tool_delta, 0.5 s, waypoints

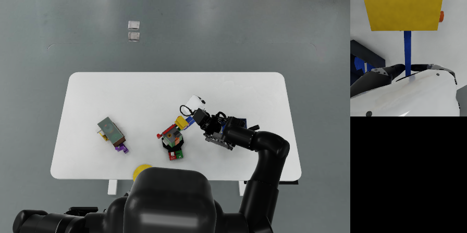R 80 1091 487, 16 98 13, -64 0 77, 7, tips -20 121 198, -21 157 219, -32 110 174, -53 115 167, -72 125 156. L -203 1217 154, 54 1 84, 1 100 -1, 34, tips 30 110 190, 33 180 200, 39 126 149, 60 131 142, 82 135 135. Camera 1221, -2 92 40, 100 2 0

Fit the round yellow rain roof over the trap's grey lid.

R500500500500500500493t500500500i500499500m500500500r500500500 L501499537501500500497t500499500i500500500
